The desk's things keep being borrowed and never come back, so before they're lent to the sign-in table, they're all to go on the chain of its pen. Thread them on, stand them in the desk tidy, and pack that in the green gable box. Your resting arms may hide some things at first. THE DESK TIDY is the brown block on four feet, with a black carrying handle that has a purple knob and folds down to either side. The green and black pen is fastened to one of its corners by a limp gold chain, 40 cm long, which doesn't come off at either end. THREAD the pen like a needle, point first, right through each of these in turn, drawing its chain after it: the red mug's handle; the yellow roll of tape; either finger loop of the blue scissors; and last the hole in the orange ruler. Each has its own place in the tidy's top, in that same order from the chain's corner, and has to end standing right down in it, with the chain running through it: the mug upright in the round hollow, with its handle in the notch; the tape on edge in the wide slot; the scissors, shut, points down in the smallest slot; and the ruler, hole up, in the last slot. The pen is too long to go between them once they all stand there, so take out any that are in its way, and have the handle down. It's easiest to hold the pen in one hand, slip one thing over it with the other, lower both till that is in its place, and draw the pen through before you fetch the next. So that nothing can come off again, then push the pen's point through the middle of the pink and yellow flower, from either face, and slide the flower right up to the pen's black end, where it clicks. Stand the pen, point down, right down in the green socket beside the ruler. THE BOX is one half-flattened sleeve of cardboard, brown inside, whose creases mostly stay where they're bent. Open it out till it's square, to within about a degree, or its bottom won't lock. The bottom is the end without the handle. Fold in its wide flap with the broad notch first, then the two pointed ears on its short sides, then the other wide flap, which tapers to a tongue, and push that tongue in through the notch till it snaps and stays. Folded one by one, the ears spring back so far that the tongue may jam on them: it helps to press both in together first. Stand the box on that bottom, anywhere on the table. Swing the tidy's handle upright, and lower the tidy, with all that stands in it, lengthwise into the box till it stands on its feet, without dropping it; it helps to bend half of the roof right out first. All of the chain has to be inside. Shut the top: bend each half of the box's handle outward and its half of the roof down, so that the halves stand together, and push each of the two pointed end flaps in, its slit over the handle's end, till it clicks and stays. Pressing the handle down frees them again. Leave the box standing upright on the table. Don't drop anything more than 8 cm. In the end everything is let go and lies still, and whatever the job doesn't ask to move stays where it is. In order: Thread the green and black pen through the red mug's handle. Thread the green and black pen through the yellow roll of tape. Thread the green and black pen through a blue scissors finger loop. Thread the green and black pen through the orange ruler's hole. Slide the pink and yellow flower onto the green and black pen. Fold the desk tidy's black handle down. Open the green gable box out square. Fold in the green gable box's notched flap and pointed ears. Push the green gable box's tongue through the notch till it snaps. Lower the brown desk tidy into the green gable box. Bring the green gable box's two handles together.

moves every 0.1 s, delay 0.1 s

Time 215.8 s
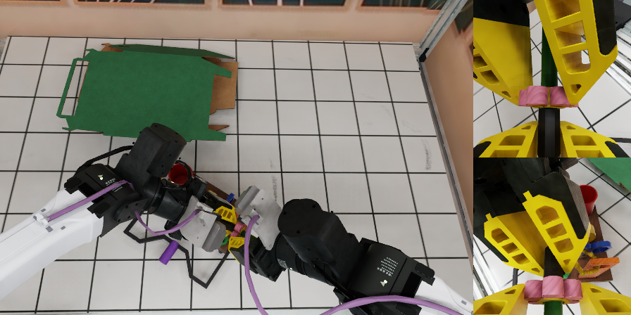C563 R506660297436564542558505581034 L504664300583553481456541420013

R488505500500496506490 L508493490498504498490
R488504500500497506490 L508493490498504498490
R488504500500497505490 L508493490498504498490
R488504500500497505490 L508493490498504498490
R488504501500497505490 L508493490498504497490
R489504501500497505490 L508493490498504498490
R489504501500497505490 L508493490498504498490
R488504501500497505490 L508493490498504498490
R491504500500496505490 L506494492498504497490
R494504499500496505490 L504496494498504497490
R496504499500496505490 L502497495498504498490
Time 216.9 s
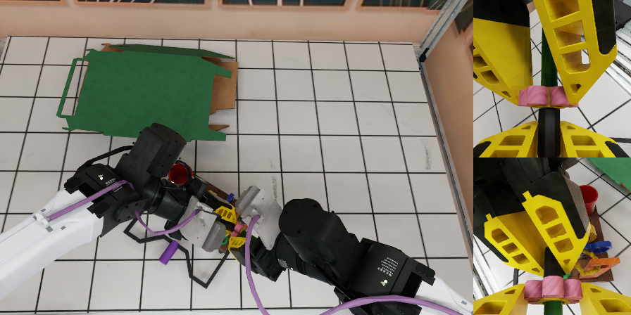C563 R506660297435564541558506581034 L504664300583553481456541420013

R498505499500497504490 L501498497498504498490
R500506499501497503490 L499499499498503498490
R502507499501498502490 L497501501498503498490
R502508500 L497502502498503499490
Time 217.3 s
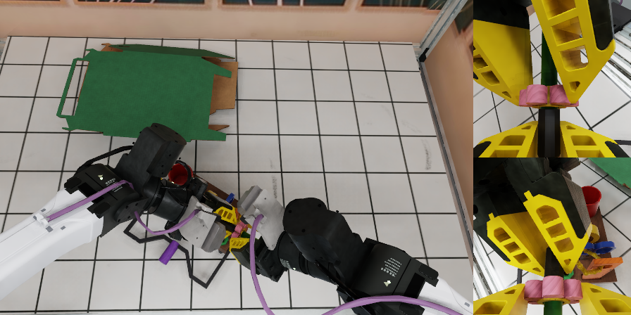C563 R506660297433563540557508582034 L505664300583552480456541420013

R501508500 L497503502498502499490
R501509500 L496504502
R501510500 L497504502497501500490
R501510500 L497505501497501501490
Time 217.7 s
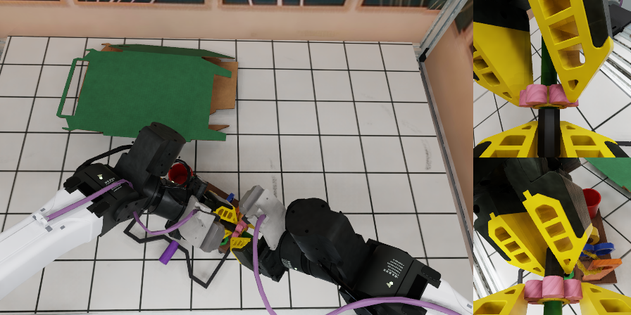C563 R506659297432562540557509582034 L505663300584551480455542421013

R501510500 L496505501497501501490
R501510499 L497505501497501501490
R502510498 L498505500496501501490
R502510497499498498490 L498504499495501501490
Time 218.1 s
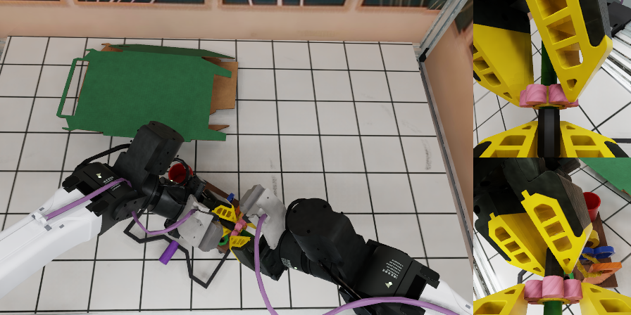C563 R505659297431560541557509582034 L504663301584550480455544422013

R503509497499498497490 L499504498495501501490
R503508497499498497490 L499503498495501501490
R503506497499498497490 L499501498496500500490
R503506497499498497490 L499501498496500500490
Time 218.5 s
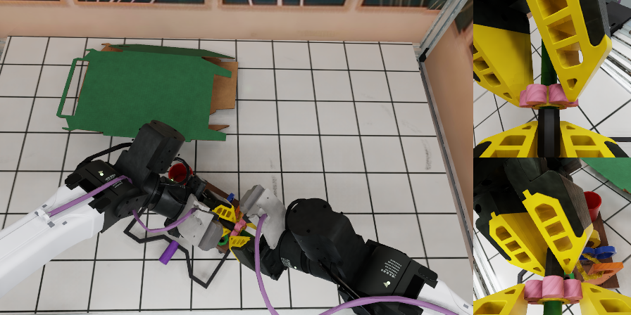C563 R505660298431559541557510582034 L504664301583551479454543422013

R503506497500498497490 L499501498497500500490
R503506497500499497490 L499501498497500500490
R503505497500499497490 L499500498
R503505498 L499500498
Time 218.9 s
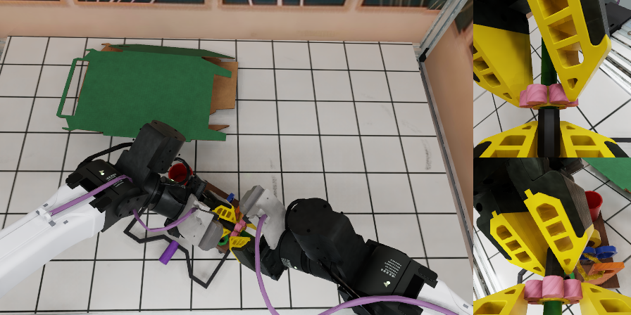C563 R505660297430559540556509583034 L504664301583551478454542422013

R503505498 L499500498
R503505498 L499500498
R502504498 L500500498
R503505499 L500500497
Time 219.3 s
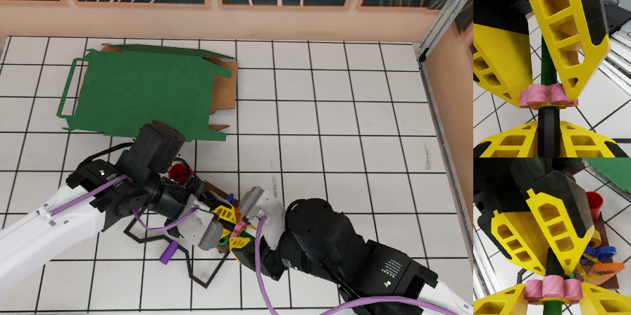C563 R505660297430559540555509583034 L504664300583551478454542422013

R503505499 L500500498
R503504499
R502503499
R502503500
R502504500
R502504500
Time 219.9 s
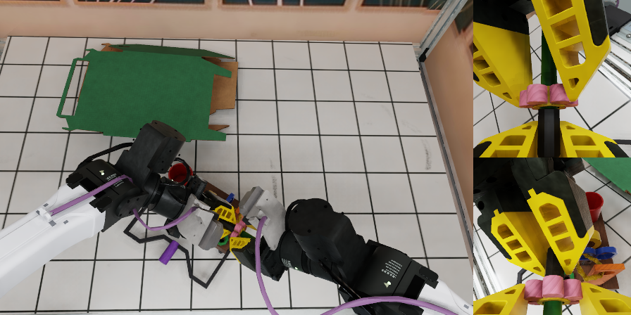C563 R505660297430559540555508583034 L504664300583551477454541421013

R502504500
R502504500
R502504500
R502504500
R502504500
R502503500498501499517
R502504500498501499517
R502503501498502499511
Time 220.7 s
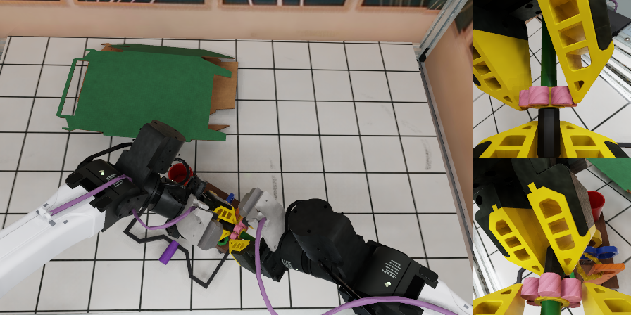C563 R506662296431562538554508584043 L504663300584549475454540421013

R495490504501503504500 L500504503503498502490
R493486506502503506500 L500504503503498502490
R494486507502503506500 L500504503503498502490
R500478503502503506500 L500504503503498502490
